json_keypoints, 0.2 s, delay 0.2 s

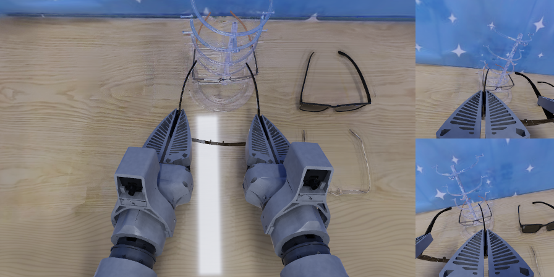R 617 -188 135, 77 8 -63, -5 -98 -19, 4. L 630 -46 135, 82 -20 -54, -12 -98 18, 5. Camera 508 -87 703, 15 -2 -99, -2 -100 1
{"right": {"points": [524.3, -198.2, 210.7, 617.2, -176.8, 136.9, 616.0, -200.1, 132.4]}, "left": {"points": [531.2, -21.9, 199.7, 628.0, -57.9, 137.4, 631.0, -33.6, 132.9]}}

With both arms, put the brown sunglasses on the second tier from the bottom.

{"right": {"points": [547.7, -206.9, 212.8, 640.3, -185.4, 139.0, 639.7, -205.0, 135.2]}, "left": {"points": [552.6, -28.2, 200.5, 650.0, -61.3, 137.8, 652.3, -41.7, 134.3]}}
